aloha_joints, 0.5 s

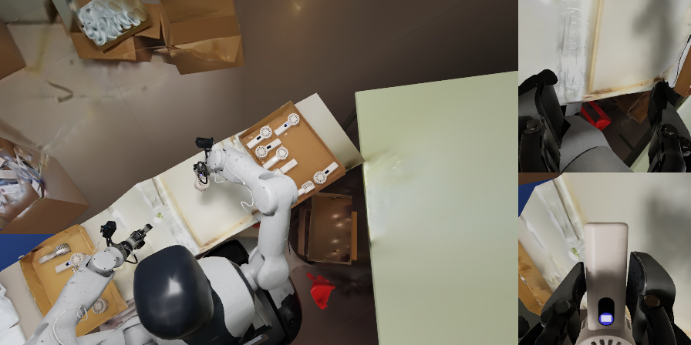R joints -124 66 103 -99 105 4 25, 488 -159 178, 31 48 -82, -31 -77 -56, 35. L joints 97 70 -91 -135 -106 -10 -16, 337 148 225, 31 -47 -83, 24 -80 55, 73. Camera 102 -268 1490, 19 -9 -98, -47 -88 -1
[1.697, 1.225, -1.589, -2.355, -1.856, -0.180, -0.279, 0.60, -2.159, 1.147, 1.803, -1.728, 1.830, 0.061, 0.442, 0.29]

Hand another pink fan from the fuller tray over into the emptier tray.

[1.877, 1.263, -1.878, -2.217, -2.084, -0.177, -0.178, 0.65, -2.394, 1.313, 2.032, -1.546, 1.792, -0.109, 0.476, 0.00]
